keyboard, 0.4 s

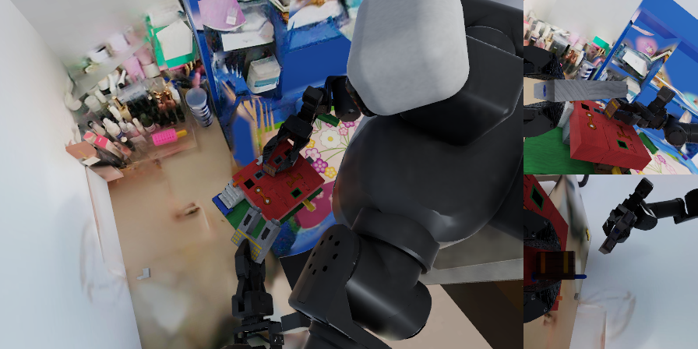R 26 871 341, -56 0 -83, -83 0 56, 37. L -30 814 117, -7 19 98, 61 79 -11, 22. Camera 1000, 0 94 34, 100 0 0

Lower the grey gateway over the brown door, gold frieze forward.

R> x37 L> d11 r20 w37 i5 e18 j20 x22
